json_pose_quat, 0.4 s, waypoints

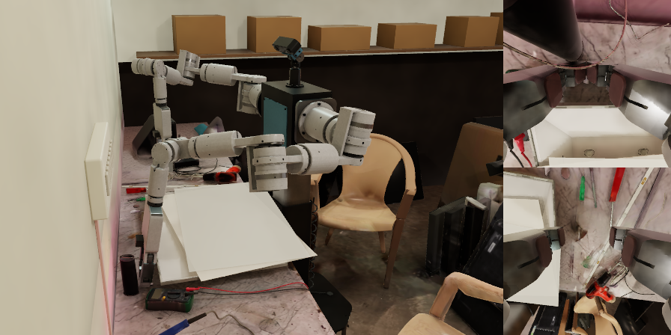R 451 -383 149, 0 -1 -100, -1 -100 1, 101. L 686 308 7, 19 -3 -98, -14 -99 0, 15. Base. Camera 854 1628 876, -36 -87 -34, -92 38 0
{"right": {"position": [0.451, -0.383, 0.149], "rotation": [0.003, 1.000, -0.003, -0.001], "gripper": 0.101}, "left": {"position": [0.686, 0.308, 0.007], "rotation": [0.006, 0.993, -0.070, 0.098], "gripper": 0.015}, "base": [0.000, 0.000, 0.000]}

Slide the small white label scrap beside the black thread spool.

{"right": {"position": [0.450, -0.383, 0.148]}, "left": {"position": [0.687, 0.305, 0.007]}}
